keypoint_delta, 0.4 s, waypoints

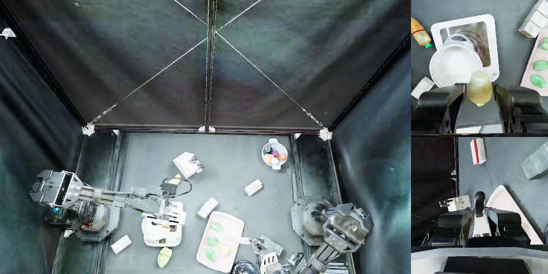R 199 1113 120, -28 49 83, 12 87 -47, 14. L -133 1093 187, 0 100 -1, 99 0 -17, 33. Camera 1254, 1 89 45, 100 -1 0

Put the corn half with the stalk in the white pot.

R512488520504533482496505491 L453518503488500503508500499
